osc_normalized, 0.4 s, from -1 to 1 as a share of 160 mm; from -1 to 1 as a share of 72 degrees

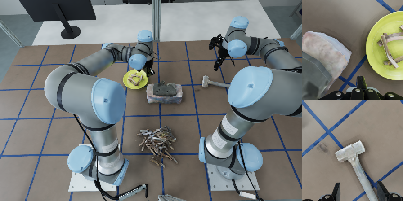R 556 -367 187, -1 -2 -100, 78 -63 1, 57. L 526 76 151, 0 0 -100, 84 55 0, 0. Camera -130 40 975, 49 2 -87, -1 -100 -3

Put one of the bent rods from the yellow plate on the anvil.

[-0.003, 0.001, -0.006, 0.000, 0.000, 0.000, -0.32, 0.262, 0.261, -0.295, 0.000, -0.001, 0.222, 0.31]
